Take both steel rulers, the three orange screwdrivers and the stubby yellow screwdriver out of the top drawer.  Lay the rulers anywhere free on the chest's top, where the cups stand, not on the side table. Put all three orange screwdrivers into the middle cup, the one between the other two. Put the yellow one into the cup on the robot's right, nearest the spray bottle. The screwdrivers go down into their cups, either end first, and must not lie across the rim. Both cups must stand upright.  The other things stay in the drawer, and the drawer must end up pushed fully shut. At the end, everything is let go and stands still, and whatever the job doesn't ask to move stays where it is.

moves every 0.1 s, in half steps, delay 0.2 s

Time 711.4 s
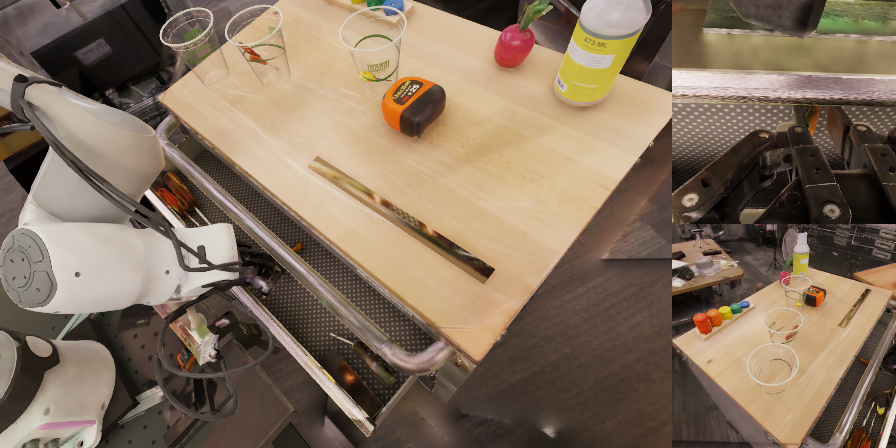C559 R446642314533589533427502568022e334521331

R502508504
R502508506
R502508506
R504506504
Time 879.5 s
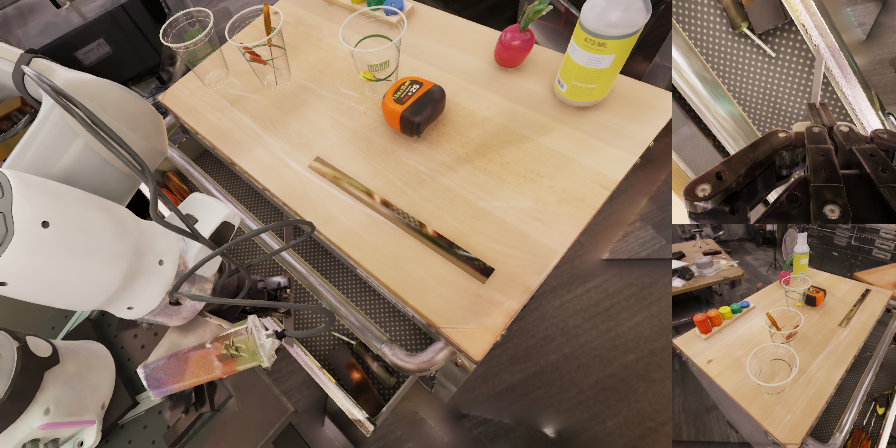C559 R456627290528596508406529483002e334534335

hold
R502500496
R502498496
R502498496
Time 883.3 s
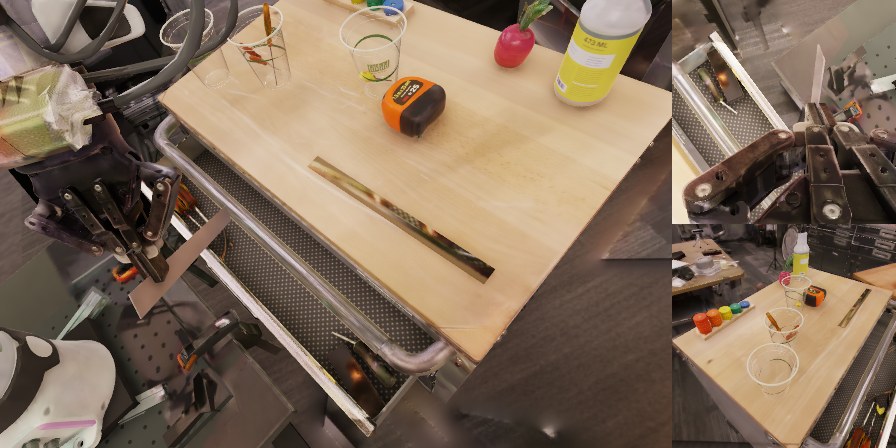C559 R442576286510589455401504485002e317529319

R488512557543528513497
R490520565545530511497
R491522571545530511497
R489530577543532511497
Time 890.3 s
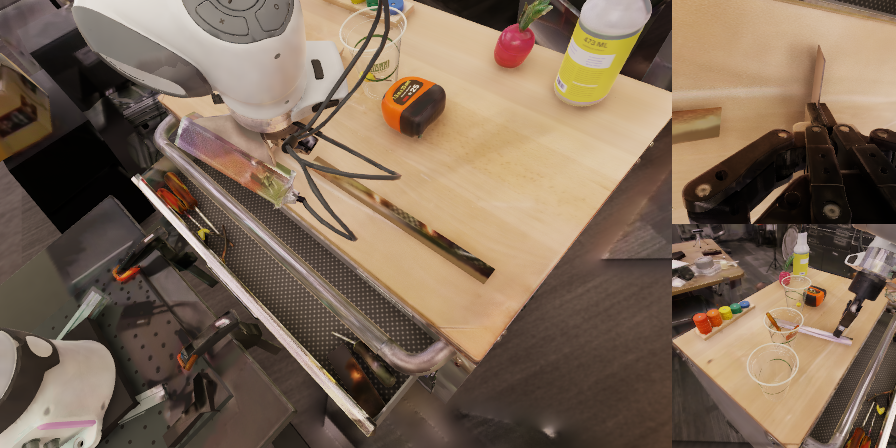C559 R454612354476588542422457546002e361506336

R504502498
R502502498498500498514
R502502498498500500506
R502502498498500500511
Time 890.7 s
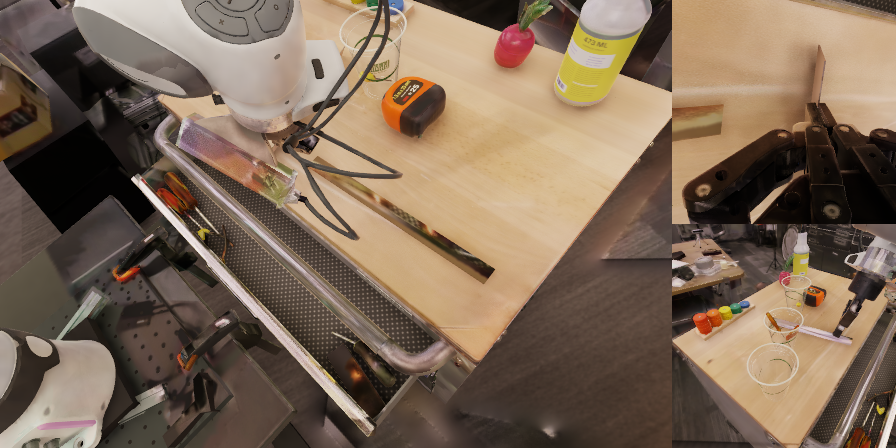C559 R454612354476588542422457545003e361507336

hold
R498496504500500502510
R498492504502500502505
R498492504502500502508
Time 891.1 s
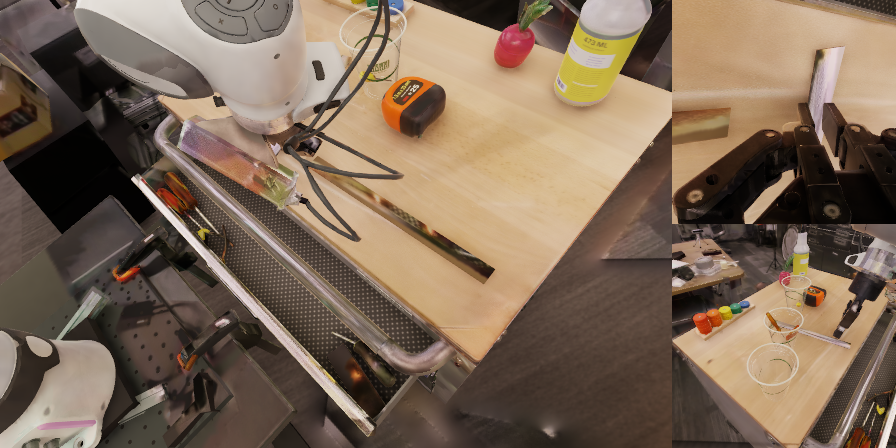C559 R455612353477588541421459546015e360508336

R498490504502500502505
R498490504502500502508
R498490504502500502505
R500482502502500502505
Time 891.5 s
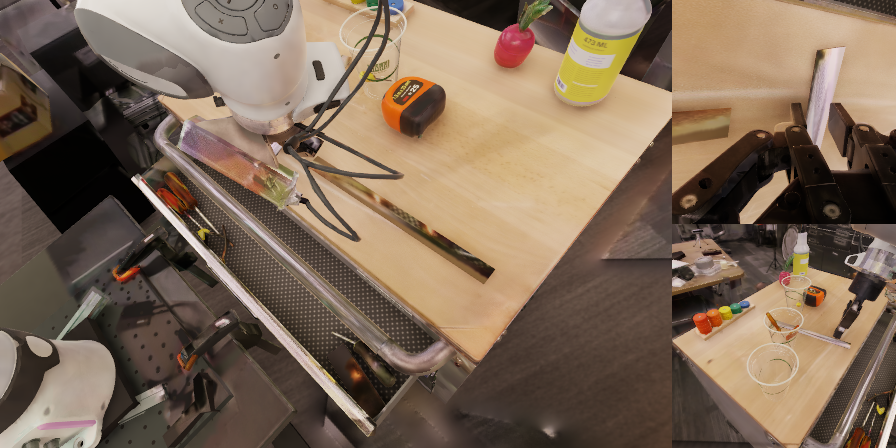C559 R455613353477589541421459546025e360508336

R502476498
R504468494
R501462488500500500500
R498446470493502492500
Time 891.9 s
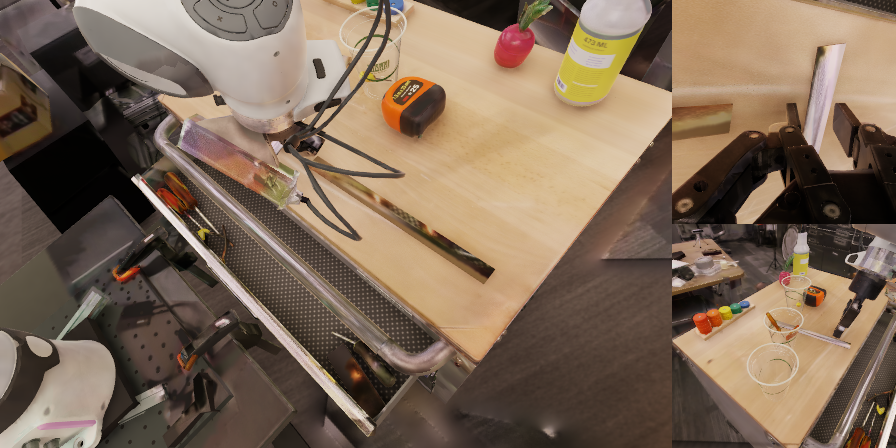C559 R456612353478589541421459546031e360507336

R493430452487504487500
R486432431483506483491
R478444413481510481491
R478460409481512483493
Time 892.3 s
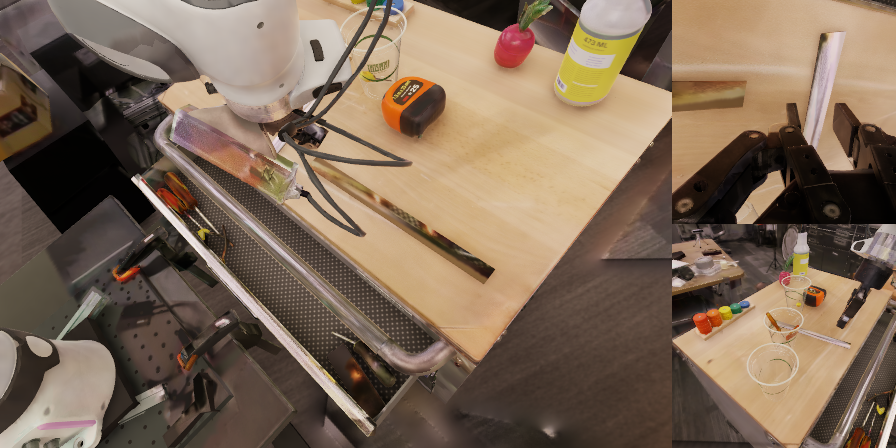C559 R459604349483590540419464547030e358507335

R482472401481512483495
R485478395483512485495
R487480397483512485500
R487486417487510489500
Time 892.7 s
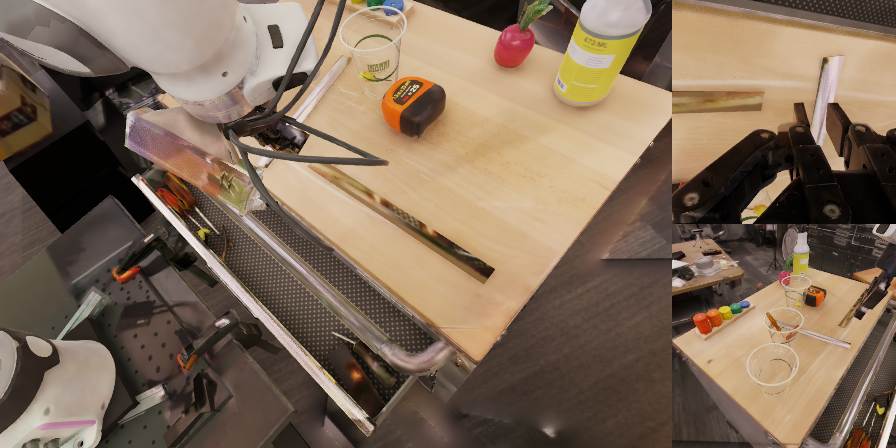C559 R458598338492593535418474551018e348507332

R485488427487506491495
R484490435490504493495
R486490439490504493500
R484490445492504493500
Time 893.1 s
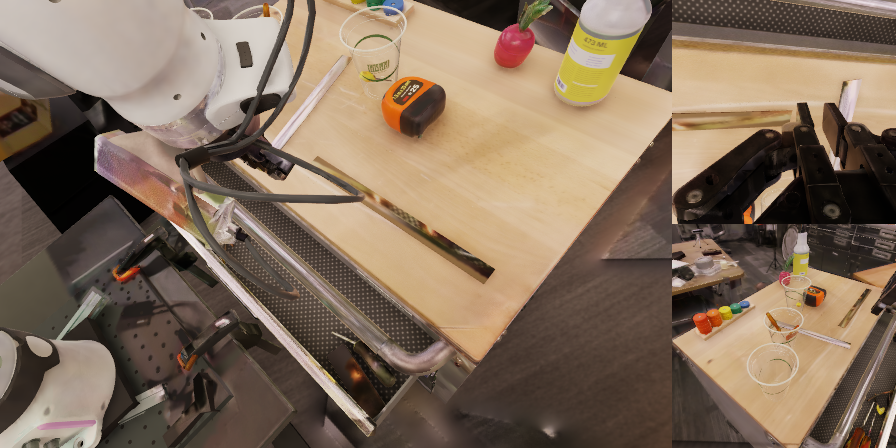C559 R458595327500595530420482557011e343511332

R485492451492502495500
R483494459492502495500
R484494463494500496500
R484494465494500496500
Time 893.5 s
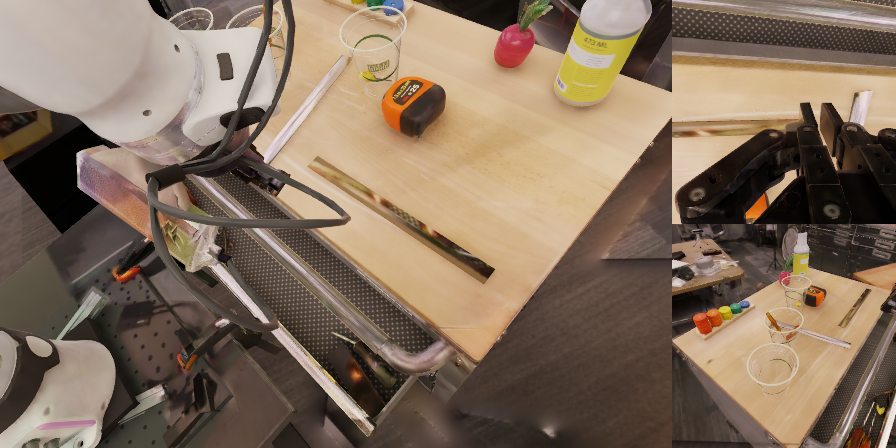C559 R458594322503596528420486559011e342512332

R484494465494500496500e480512493
R484496465494502498500e480512495
R484498471
R482498477
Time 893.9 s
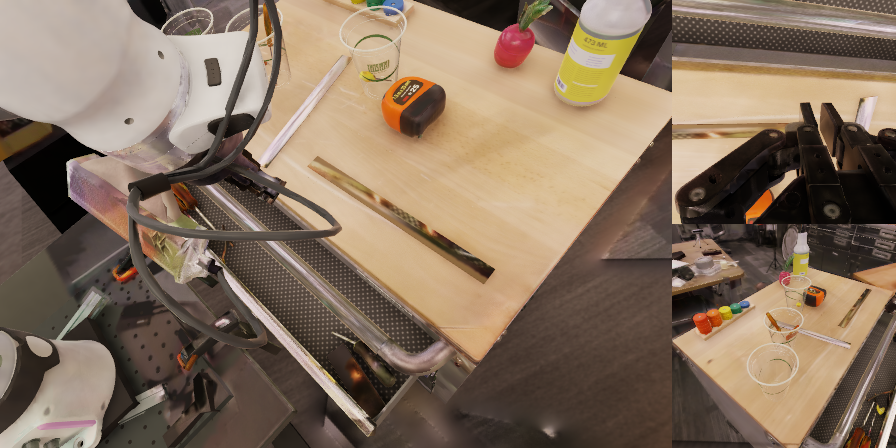C559 R459594319506596527420488559011e341514332

R483498483
R483498485
R481498487
R481498487
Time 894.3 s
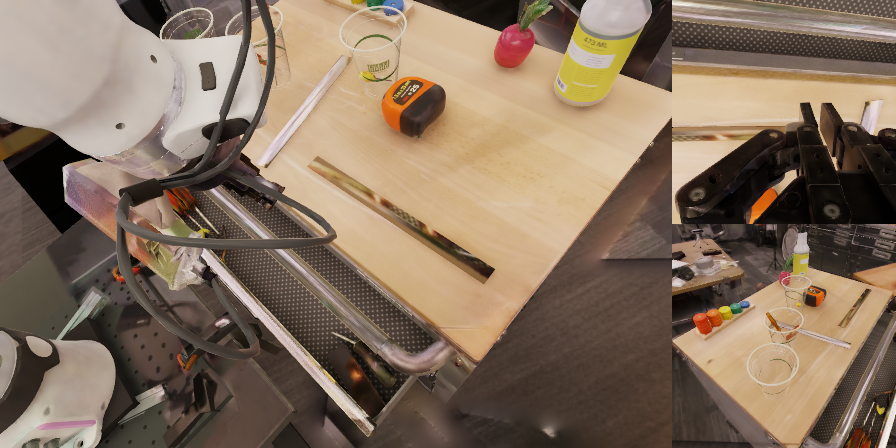C559 R459593317507596526421490560011e340515332

R483498491
R486500495
R492500499
R496500500
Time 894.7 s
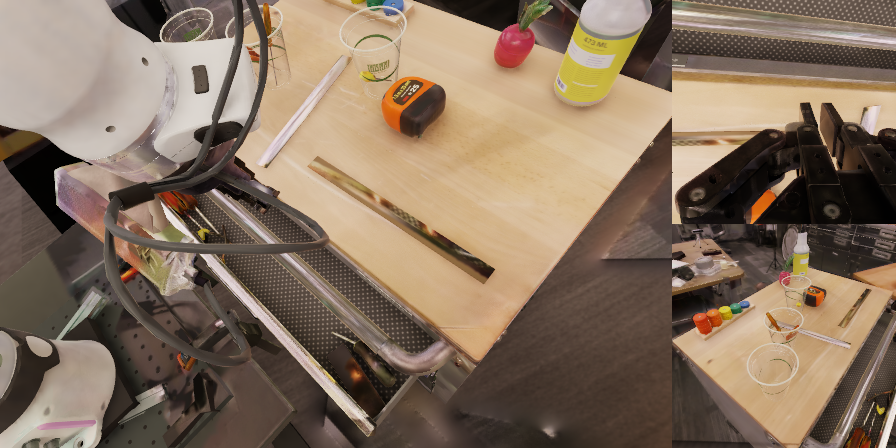C559 R457593315506597525421490560011e339515331

hold
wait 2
R513514459500502498500
R525528416498504494500
R538542377495506492500
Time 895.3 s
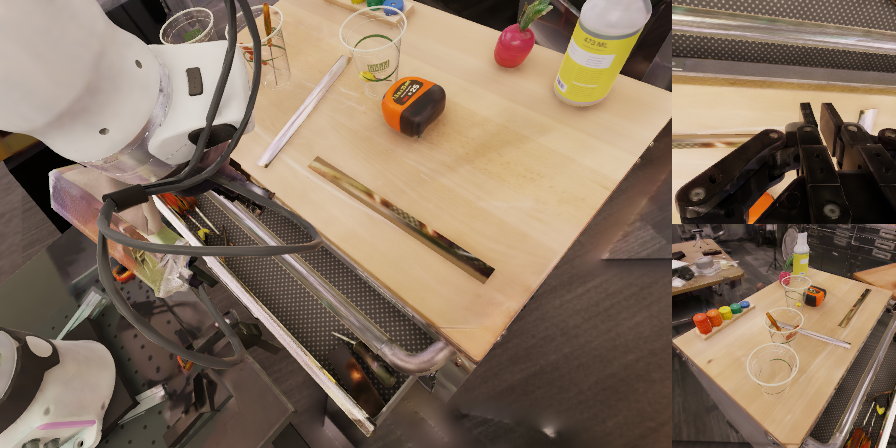C559 R456593315506597525420490560011e340515332

R549550357495506490500
R555556354495506490500
R557558360499506490500
R556560366499506490500
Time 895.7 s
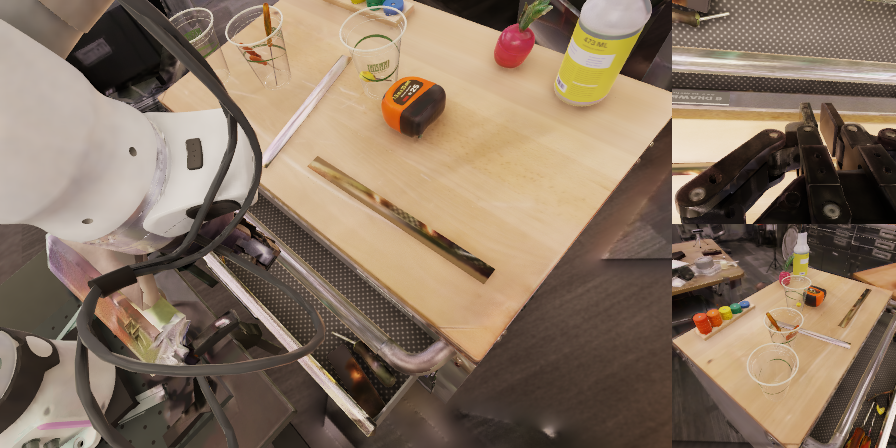C559 R459598298509597521422494562011e347515335

R556562368501506488500e669472515
R554568374501506490500e681474502
R554574376503508492500
R554582380504508494500
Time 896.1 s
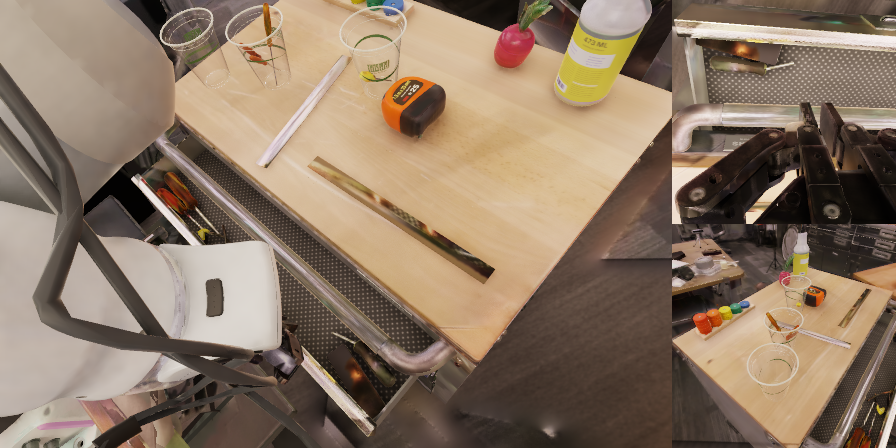C559 R465605276514597518424499566011e368514340

R557586384504510496500
R554598412508508493500
R552606439509506491500
R547612477511502489500
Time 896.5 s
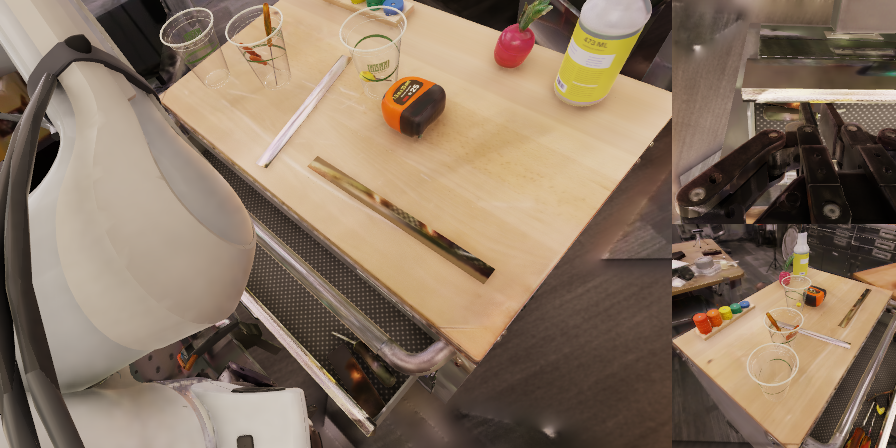C559 R468616257515598516428500570011e392515339

R546612501509500487500
R539580512507498490500e559516478
R531548512503498492500e531508486
R528520506501498492500
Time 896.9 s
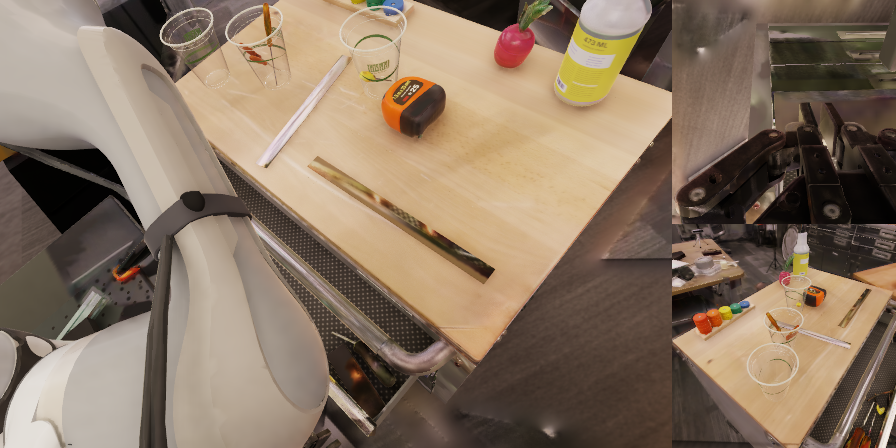C559 R471633251518596521430498571011e411517334

R526510502499500492500
R522508499499500492500
R520510499500500494500
R516508499
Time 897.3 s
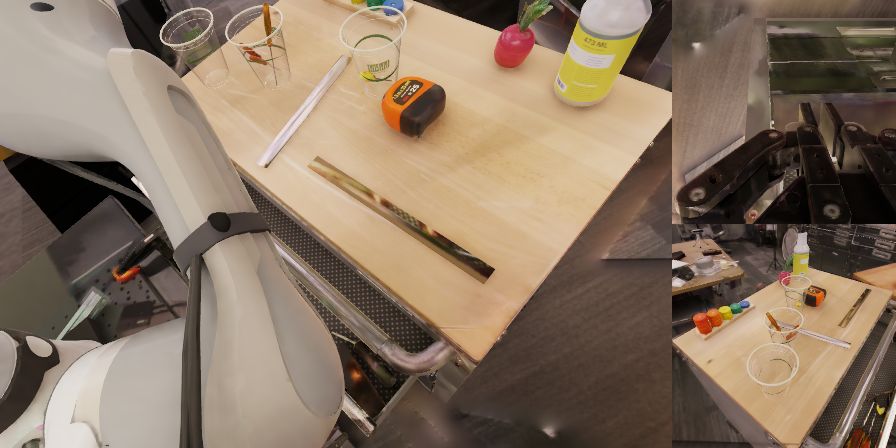C559 R473635252519596522429498571011e413518334

R512506499
R508504499
R502500500
hold
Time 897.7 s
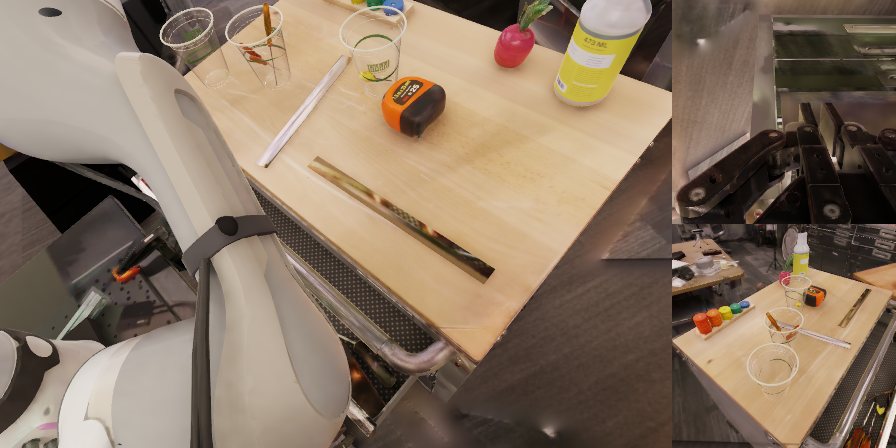C559 R475636252521596521429500571011e414519333

R498498504
R498498504
R498498504
R498498504
R498498502
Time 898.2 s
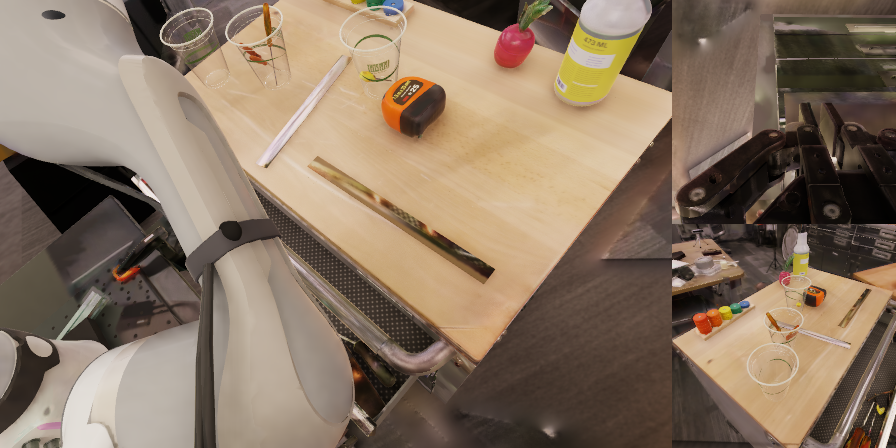C559 R475636252521595521429500571011e415519333

hold
hold
hold
R496500500
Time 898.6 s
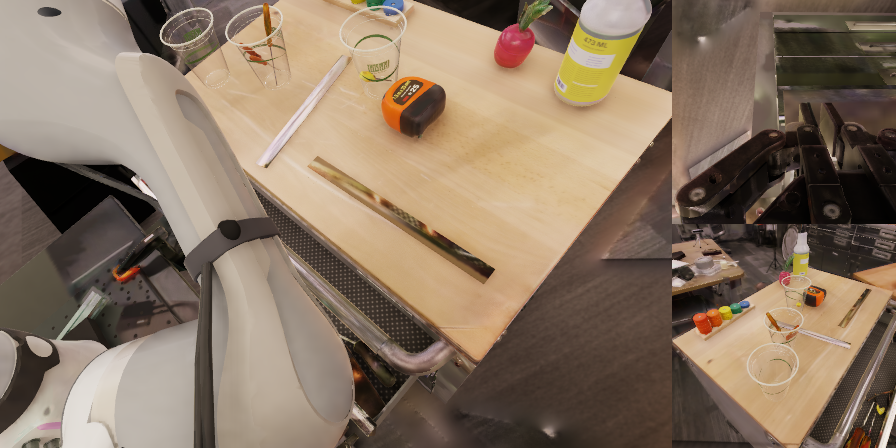C559 R475636252521595522429500571011e414518333

R496500498
R496500500
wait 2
R504502506500500498500
R511504511
R519506521507500492500
R528508528511500487500
R536512536519500481500e516512495
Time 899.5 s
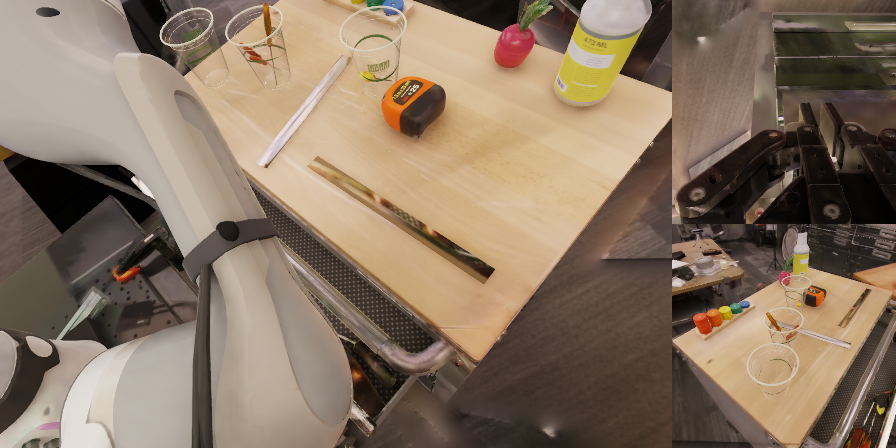C559 R475636253522595522429500571011e415518332

R541512539525500476500e525516490
R545512545528498474500
R549510549528498474500
R551510551527498476500
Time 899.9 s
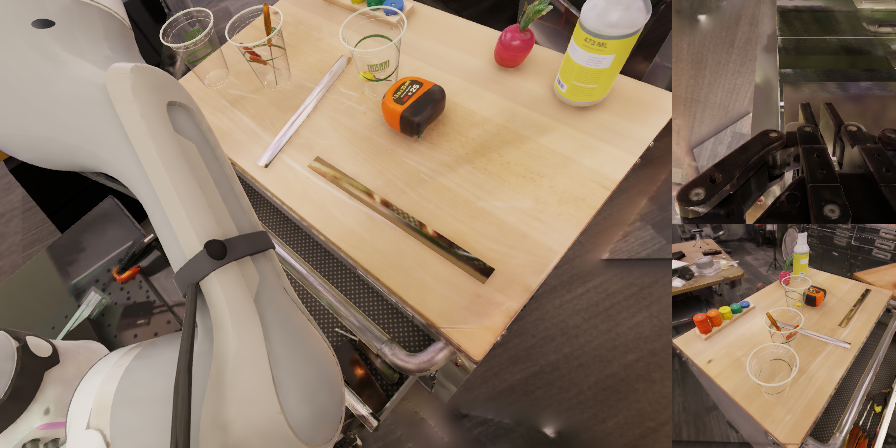C559 R478637256529592527430501571011e416518332

R556510555527498478500e524536498
R558510560527496478500e520544503
R562510562525494478500
R560514560523494480500
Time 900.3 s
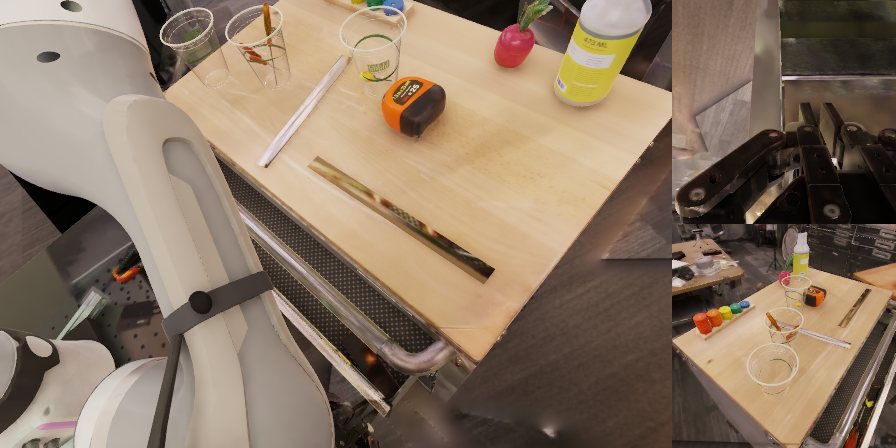C559 R483639260540584536431501572011e420519330

R556516557523494480500e517568511
R551518551523494482500e515578515
R545518543519492485500
R536520534513492489500
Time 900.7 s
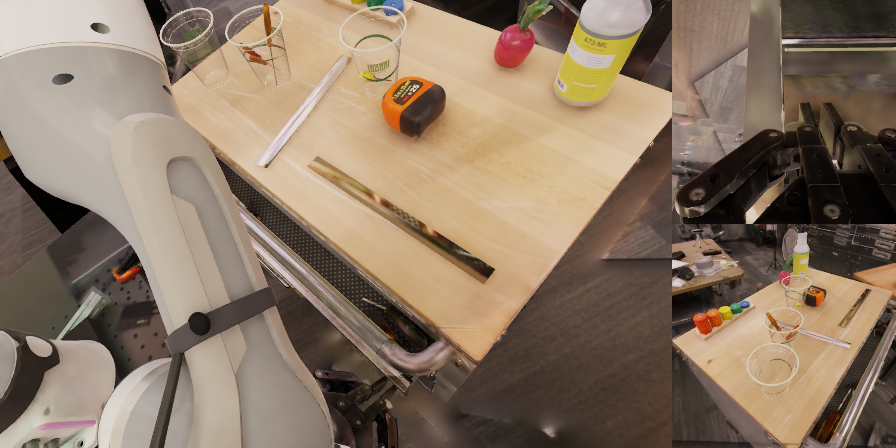C559 R489639267548576544432501573011e422521329

R532520528511492491500e505586520
R530518524511494489500e501588520
R525518522511494491500
R525520520512494493500
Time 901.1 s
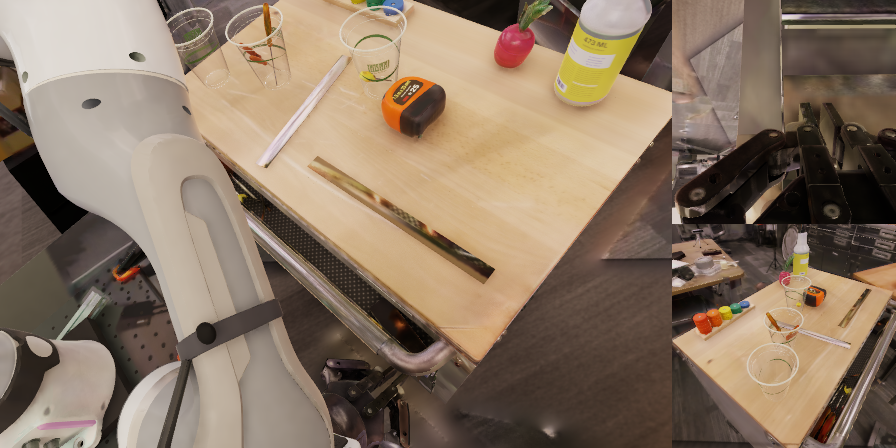C559 R493640271553569549431501573011e423527330

R523520523512494493500e503578512
R526518524514494493500e503572510
R521516521512494495500
R517516517508494499500
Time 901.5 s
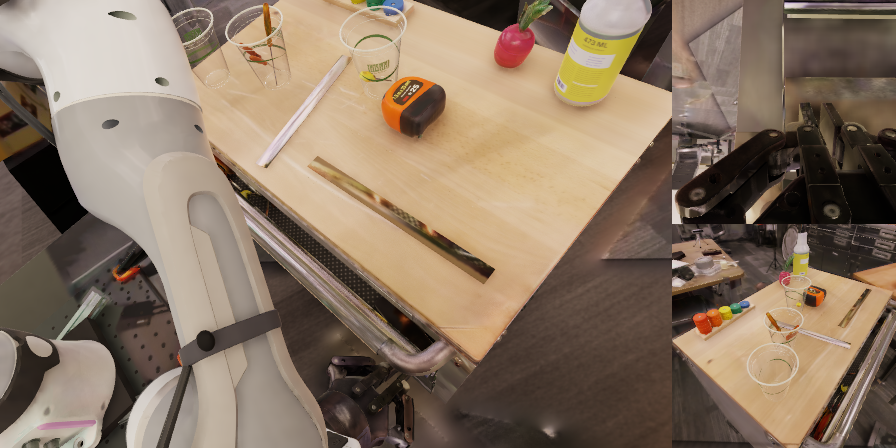C559 R495641273556564552431502572011e423532332

R515514513506496502500
R513512511506496504500
R513510511508496503500
R511510511506496504500
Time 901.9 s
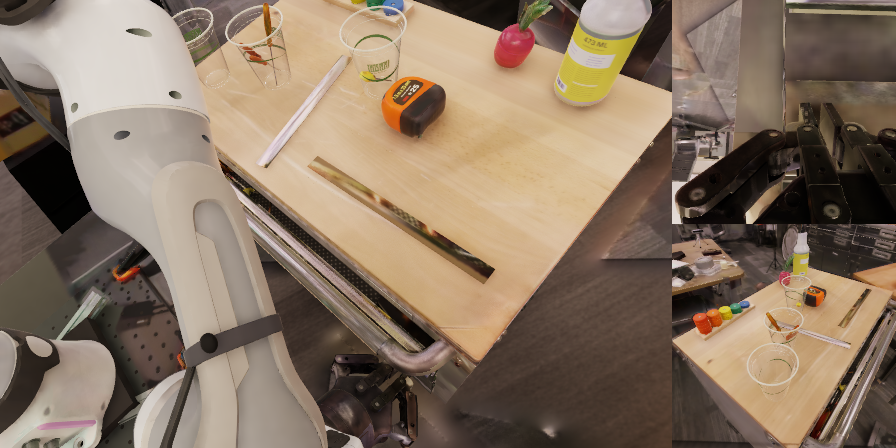C559 R496642274557563553430503572011e423535332

R511510509506496502500
R506510506
R502508502
R500504498
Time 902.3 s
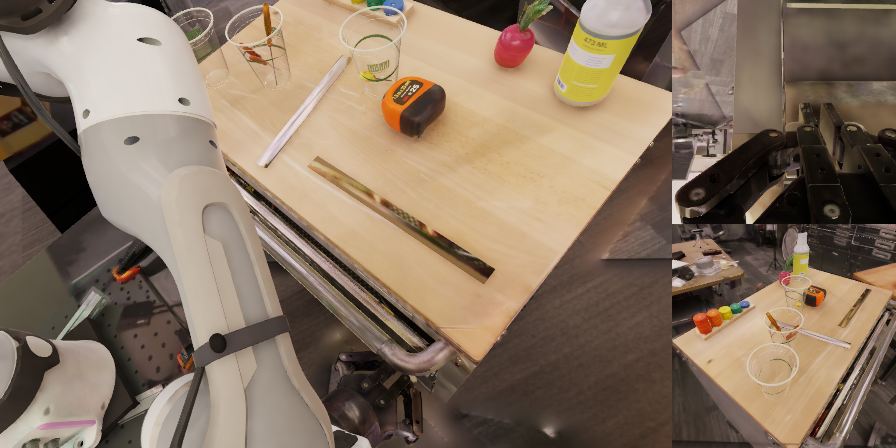C559 R498643275556561556430500571011e423538332

hold
hold
hold
R498498498
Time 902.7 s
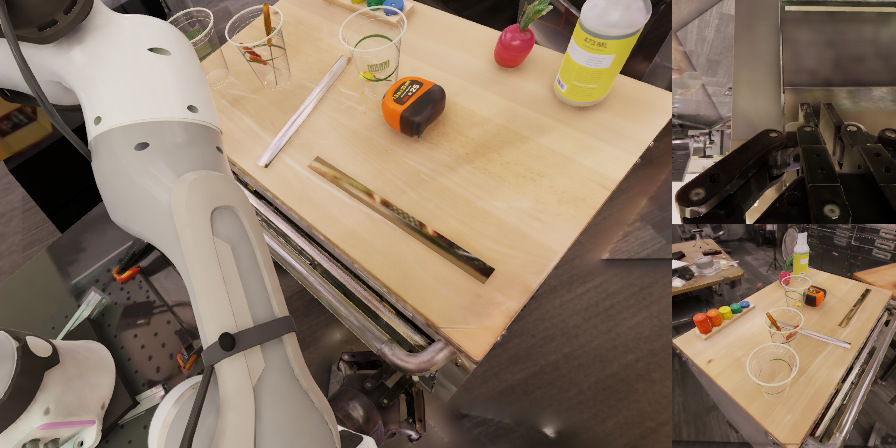C559 R498644276555561556429500570011e423540333

R498498498
R498498498
R498498498
R498498498
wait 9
R502498504
R505498508
R507498510
R509498511502500498500
R511500513
R513502513e494506504
R515502515502500496500e496508504
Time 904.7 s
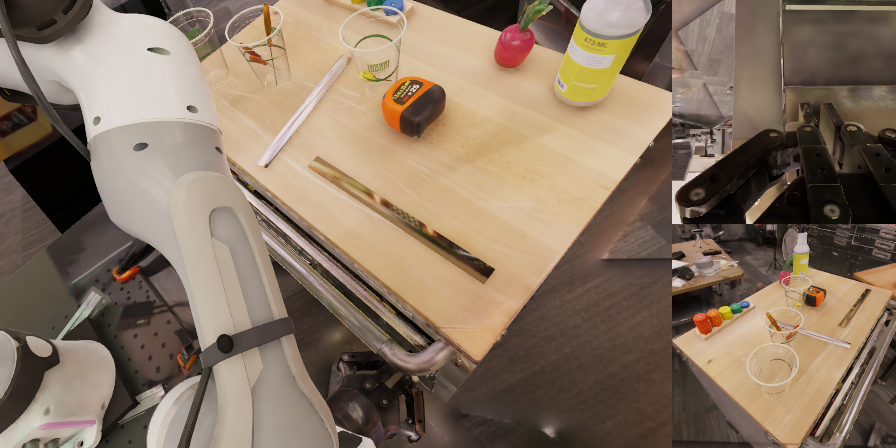C559 R498643276556561556429500571011e423540332

R517502517
R517502519
R519502519504498498500
R521502523
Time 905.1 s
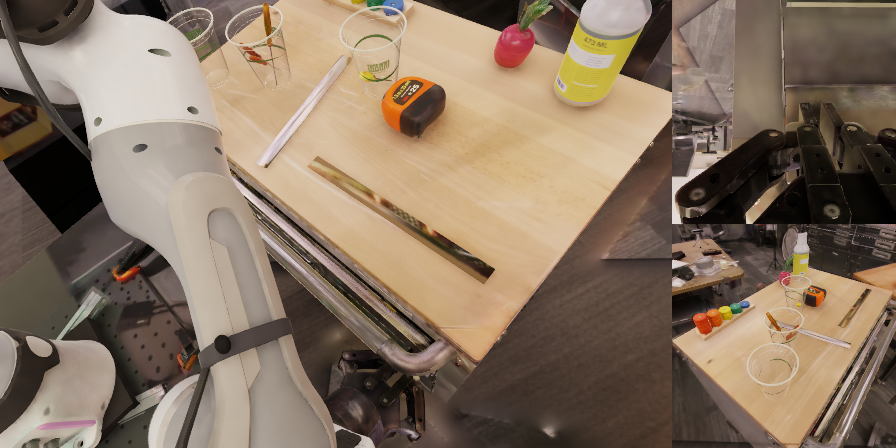C559 R498643276557560556430500571011e423540332

R524502525
R521502523
R519502521
R519502519
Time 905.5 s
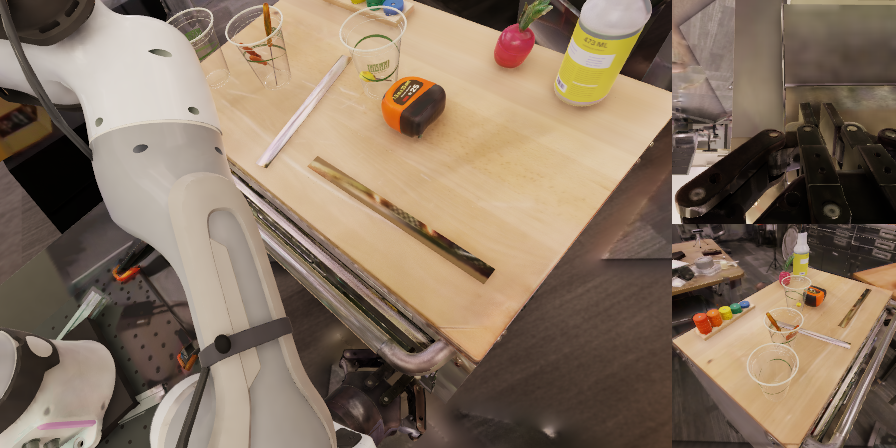C559 R499643277557559557430500571011e423540333

R517502517
R517502517
R515502515
R513504511
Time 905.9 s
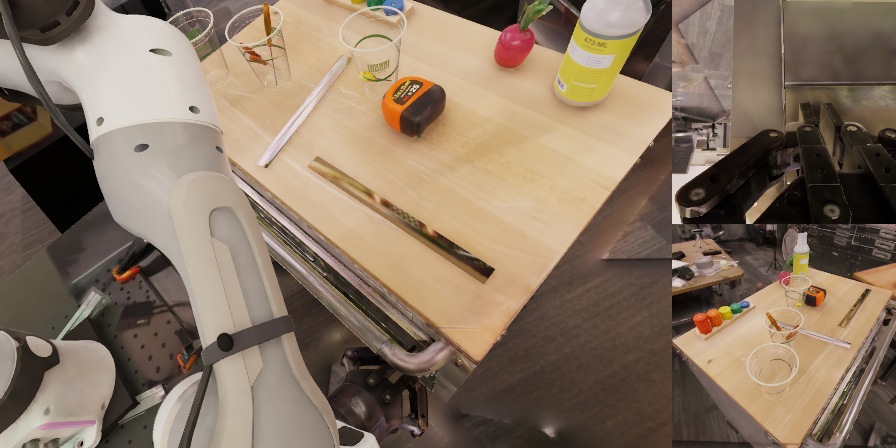C559 R500643277557559557430500571011e423540333

R511504511
R511504511
R498500496498498500500
R485496483496498504500
R472492472492498507500
R459488459491498509500
R440472440483498517500
R427460431475498524500
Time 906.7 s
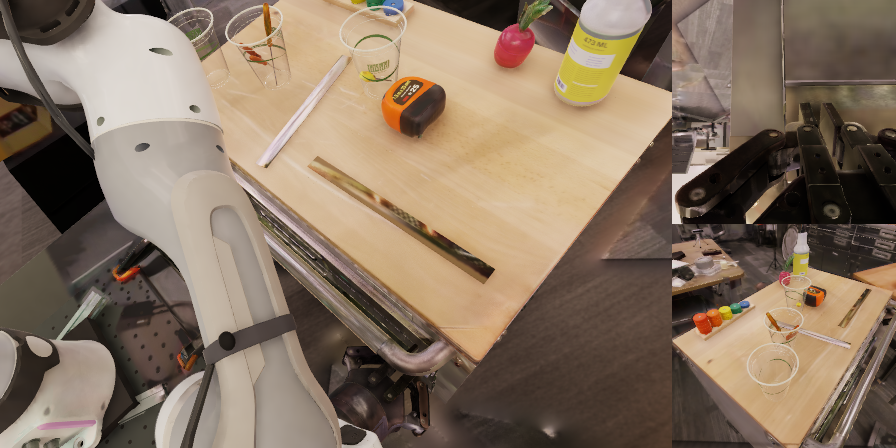C559 R499643277557559557430500571011e423540333

R419444425470498530500
R413436427466498534500
R420422433462498536500
R426412439460498537500
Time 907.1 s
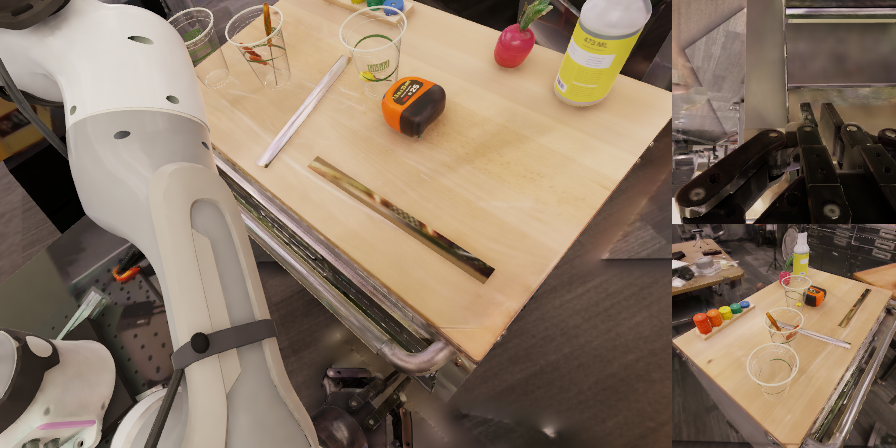C559 R492638268551569551430499571011e421539334

R438398446460498537500e420496541
R447390451458500535500e424484535
R464418462467502524500
R480442473479502513500
